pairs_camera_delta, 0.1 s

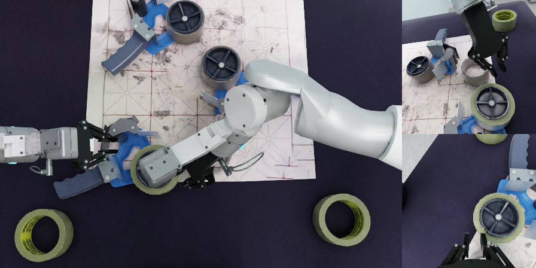R -34 81 733, -44 48 76, -51 -83 23, 17. L -170 22 741, 75 3 67, 5 99 -11, 14. Camera 828, -1 -20 -98

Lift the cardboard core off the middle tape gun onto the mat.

R: position x=+34 y=-60 z=-1 rotation rx=-0.1 ry=+7.0 rz=+11.4 grip=-2 | L: position x=+40 y=-51 z=+7 rotation rx=+9.8 ry=-3.3 rz=+5.3 grip=+1
